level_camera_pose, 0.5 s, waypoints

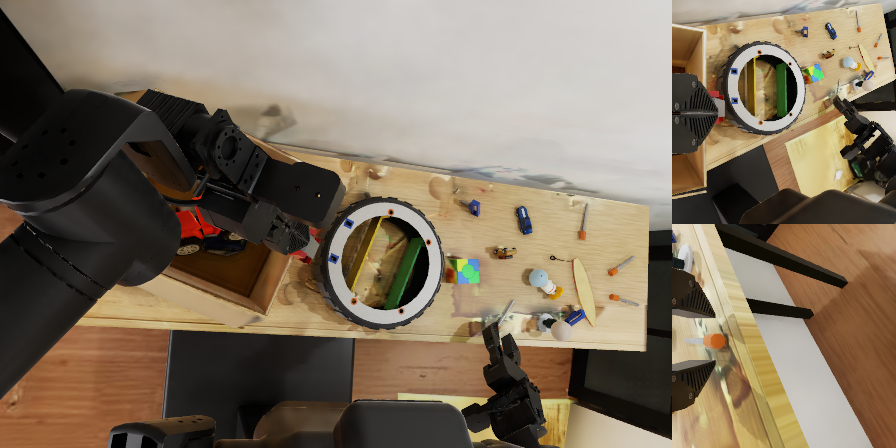R 693 991 -179, 43 74 51, -77 1 63, 41. L 120 600 28, 52 82 -24, -42 0 -91, 0. Camera 1019, 28 96 7, 96 -28 0
R673748205543574551423501563041 L530650257552582476458500409000

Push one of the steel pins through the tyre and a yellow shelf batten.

R674749206543574551423500563000
